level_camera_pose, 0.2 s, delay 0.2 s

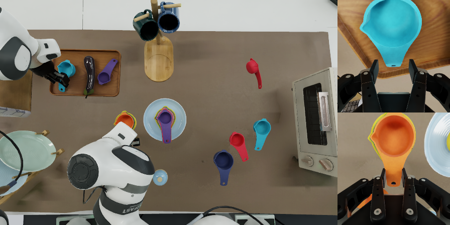R -168 684 -30, -1 99 14, 99 -1 11, 34. L -464 714 208, -7 97 -23, 94 -1 -33, 55. Camera 753, 0 99 11, 100 0 0
R458671242499599514599499511034 L384678302493597477594499467055

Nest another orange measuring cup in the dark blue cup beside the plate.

R458671243499599515600500510000 L384680304493597477595500468054
